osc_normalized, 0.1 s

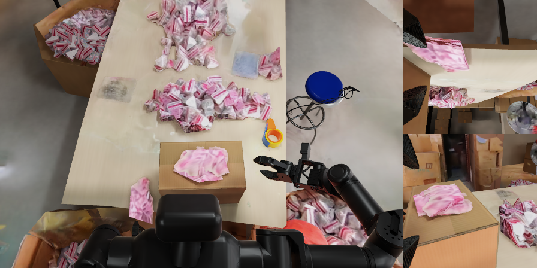R 369 -242 402, 31 83 -47, -17 -44 -88, 94. L 176 258 77, 94 7 -32, 33 -1 95, 59. Camera -37 -33 1547, 43 0 -90, 2 -100 1

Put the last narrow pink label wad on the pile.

[0.000, 0.000, 0.000, 0.000, 0.000, 0.000, -1.00, -0.005, -0.011, -0.005, -0.007, 0.004, -0.003, -0.27]
